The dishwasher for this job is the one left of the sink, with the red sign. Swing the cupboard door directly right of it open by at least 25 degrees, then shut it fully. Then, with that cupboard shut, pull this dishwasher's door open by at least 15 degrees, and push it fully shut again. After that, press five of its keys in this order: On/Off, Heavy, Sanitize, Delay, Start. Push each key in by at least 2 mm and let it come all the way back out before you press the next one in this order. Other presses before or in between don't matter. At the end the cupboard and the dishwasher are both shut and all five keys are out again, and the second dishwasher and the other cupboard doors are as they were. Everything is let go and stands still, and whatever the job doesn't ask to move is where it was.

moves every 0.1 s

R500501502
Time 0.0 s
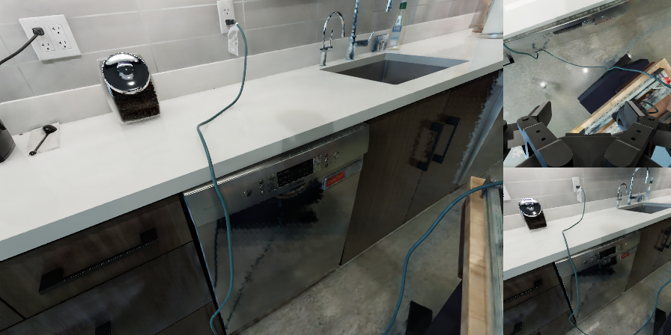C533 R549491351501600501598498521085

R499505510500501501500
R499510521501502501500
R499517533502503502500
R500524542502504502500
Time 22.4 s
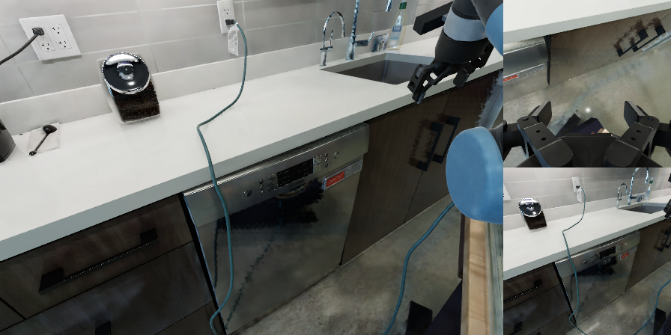C533 R604549392521587545595471511085

R479503510500487496500
R465506514500481493500
R451510515500475490500
R438514514500470488500
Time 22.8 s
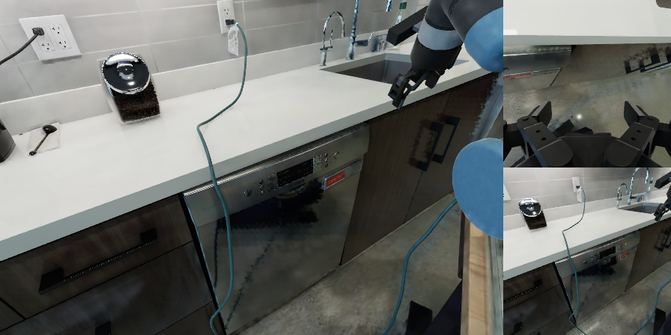C533 R591551396518585550587463533085

R427518511501466487500
R416522504502463486500
R408526494504462486500
R403530482505461485500
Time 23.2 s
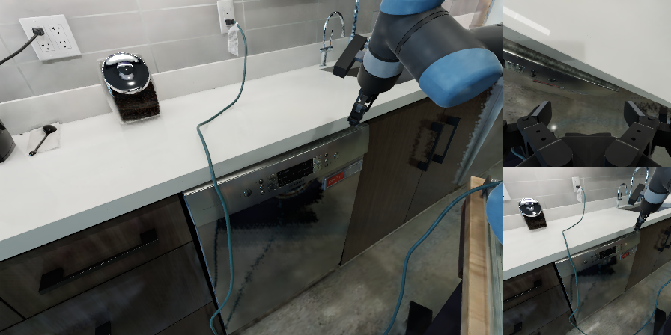C533 R565558398509582557561450562085

R402533469506460485500
R405535457507461486500
R412536446507463487500
R422536439508466488500
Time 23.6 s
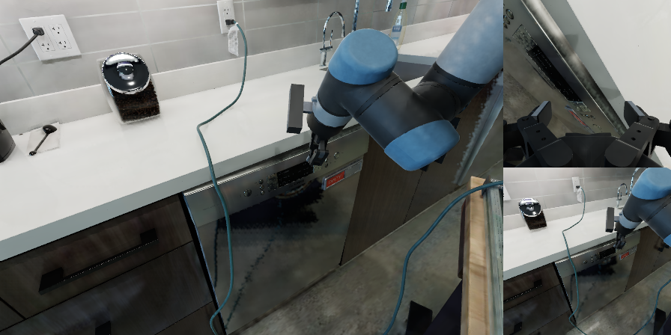C533 R528572381491576565511436576085

R435534436508468489500
R448531439508472491500
R461526446506477493500
R473520457505484495500
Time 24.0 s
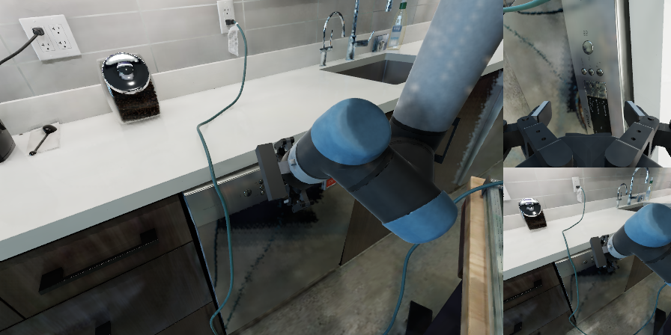C533 R510582360477572566479430569085

R485512473503490497500
R494505488502496499500
R498501497
hold
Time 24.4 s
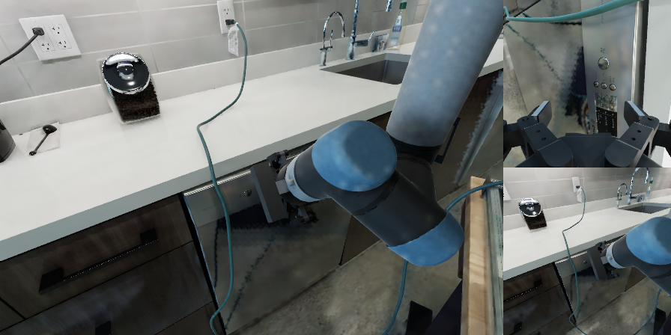C533 R507584355474571566474429566085

hold
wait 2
R496502505501499501500
R492503509503498501500
R489504512504497502500
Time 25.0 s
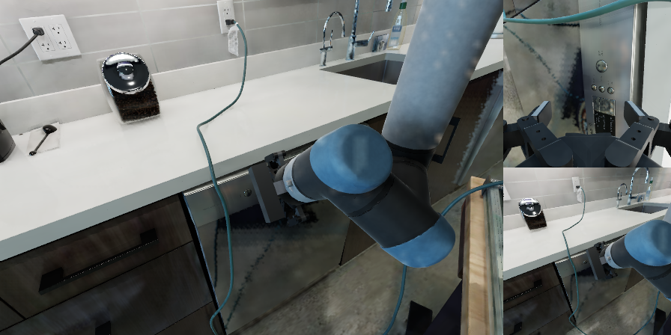C533 R505585357473569567474428564085

R489504512504498502500
R489504512504498502500
R490504512504498501500
R490504512505498501500
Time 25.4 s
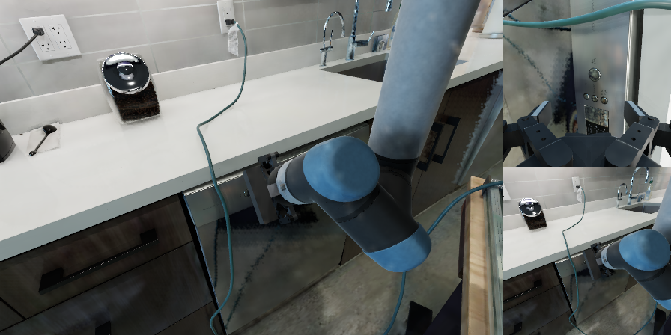C533 R502586361469565569474424560085

R490504513505498502500
R489504514505498503500
R490503514505497503500
R490503514505497502500
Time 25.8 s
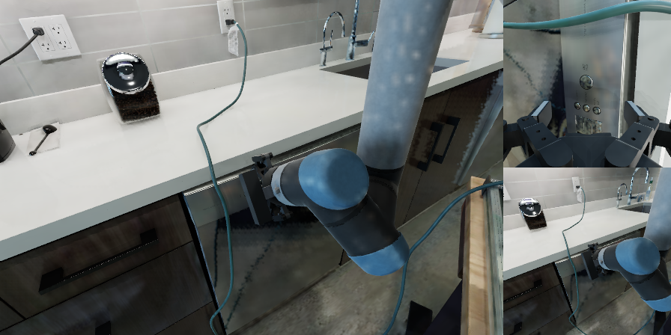C533 R498588366465559573475419553085

R491503511504498502500
R492504511
R493504512
R496505510
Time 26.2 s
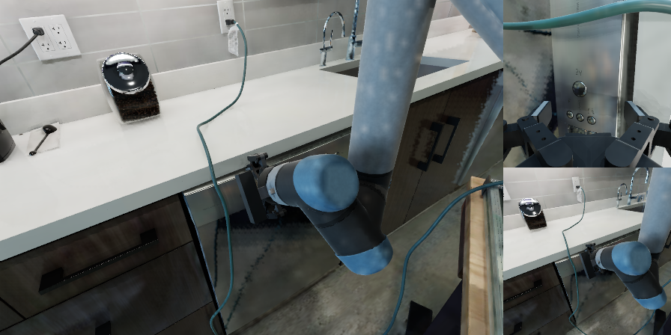C533 R495589370463557574475418551085

R498506507
R500507502
R500506501
R502506498
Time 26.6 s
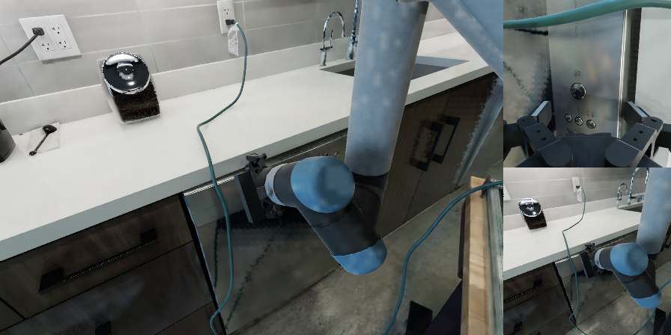C533 R494590371463556574476417550085

R503507497
R504507495499501498500
R505507493498501498500
R506507492498501497500
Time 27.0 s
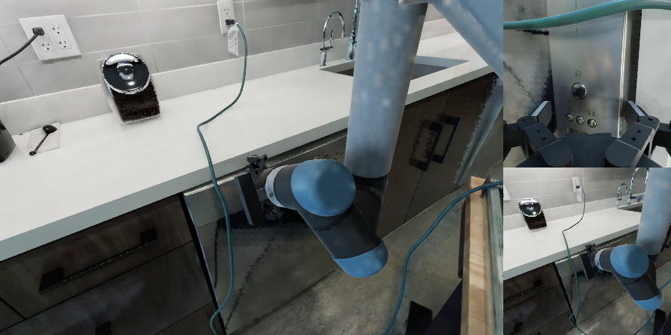C533 R494590370463555575477417550085

R506507491498501498500
R507507490498502498500
R507507489498502498500
R508507488497502497500
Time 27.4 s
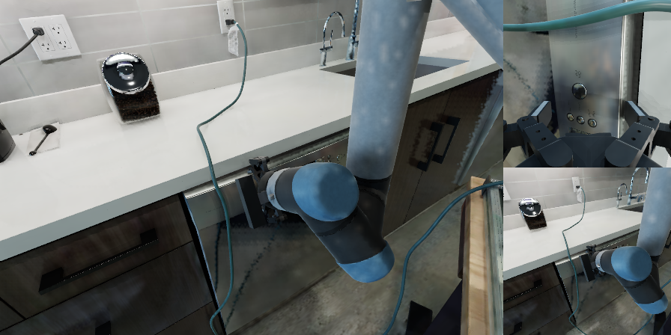C533 R496590367465556575478417551085

R509507487498502497500
R509508485497502498500
R510508485498502498500
R510508485498502498500
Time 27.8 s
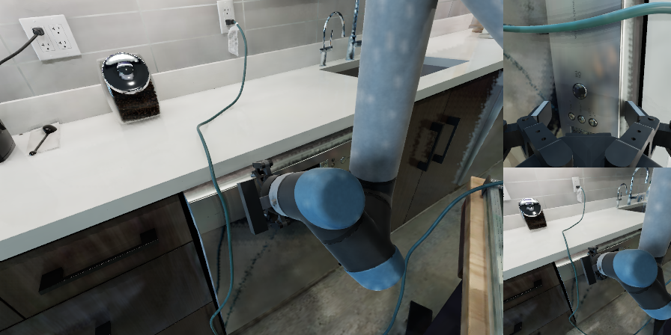C533 R497590364467557575479418553085

R510508484498502497500
R510508484498502498500
R511509484498502498500
R511509484499502498500
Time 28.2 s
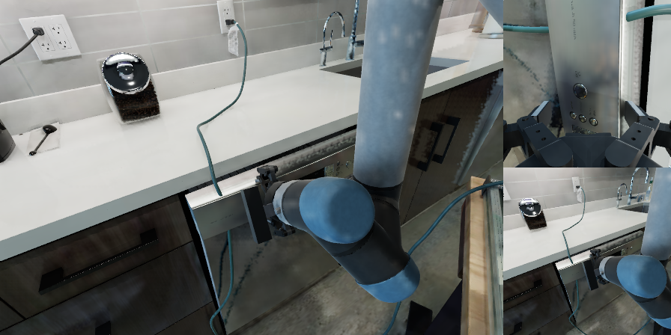C533 R500591359470557576481418554085

R511509484499503497500
R511509485499503497500
R511509485498503498500
R511509485498502498500
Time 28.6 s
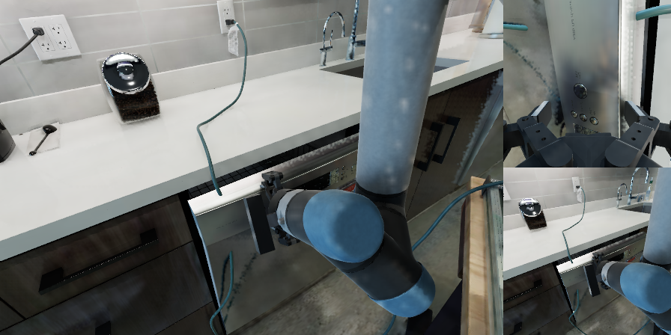C533 R503592354473557577483418555085

R511509484498503498500
R511509485499503497500
R510509485499503498500
R510509485499502498500
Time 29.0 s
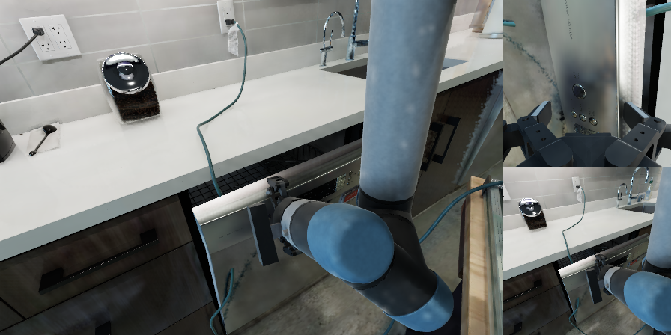C533 R505593350476558578485418556085

R510509485499502498500
R510509485499502498500
R510508485499502498500
R510508485499502498500
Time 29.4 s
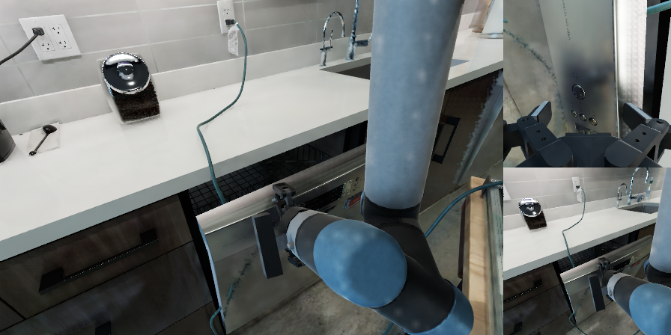C533 R508594345479558579486418556085

R509508485499502498500
R509508485499503499500
R509508485499503499500
R509507485499502499500
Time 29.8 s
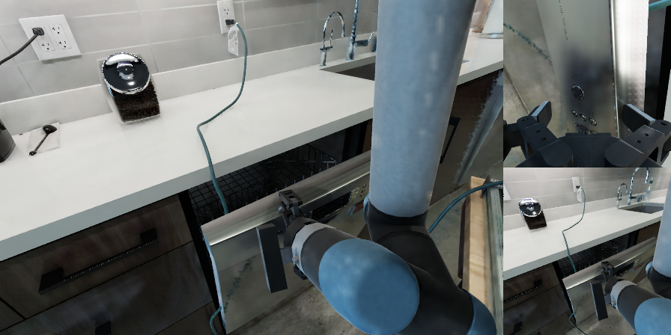C533 R510596341482558580488418557085

R508506486499502499500
R505505490
R505505491
R505504491499501499500
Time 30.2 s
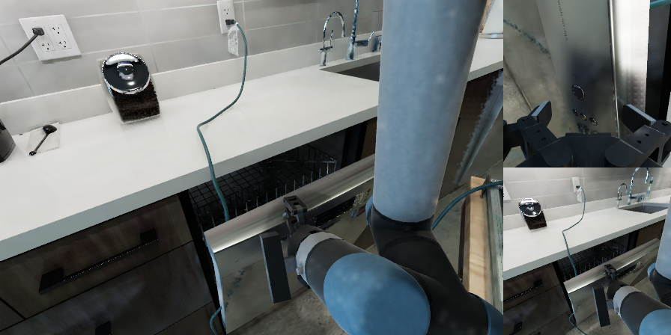C533 R512597337484558580490419557085

R506505490
R505505491499502499500
R505505492
R505504492
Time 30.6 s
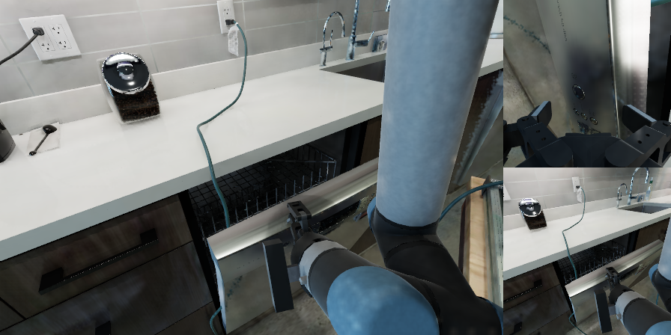C533 R514598335486558580491419557085

R504503493499501499500
R504504493
R504504494
R503503494500501500500
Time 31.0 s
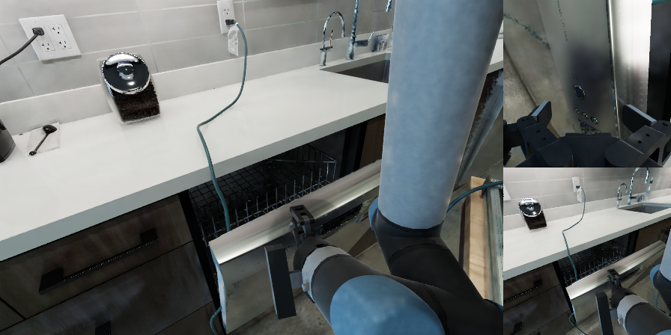C533 R515599332487559580491419558085

R503503495
R503503495
R503503496
R503503496
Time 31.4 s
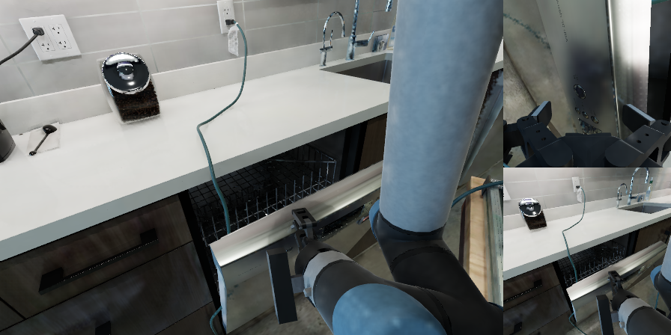C533 R515599331487558580492419558085

R503503496499501499500
R503503497
R503503497
R502502497
